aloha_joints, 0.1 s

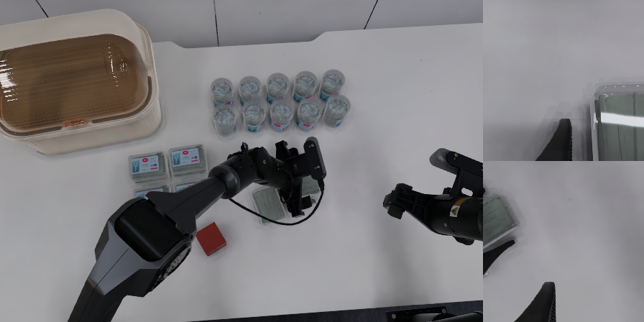R joints 5 58 -38 -1 55 31, 204 -289 189, 28 6 -96, -40 -90 -18, 97. L joints -46 139 -93 -51 28 82, 320 -137 20, 5 -58 -81, -100 -10 1, 83. Camera 85 28 845, 34 -3 -94, -9 -100 0
[-0.797, 2.431, -1.620, -0.890, 0.488, 1.424, 0.83, 0.091, 1.020, -0.659, -0.017, 0.967, 0.539, 0.98]

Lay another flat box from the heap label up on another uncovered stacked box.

[-0.797, 2.431, -1.620, -0.890, 0.487, 1.425, 0.79, 0.091, 1.020, -0.659, -0.017, 0.967, 0.539, 0.97]
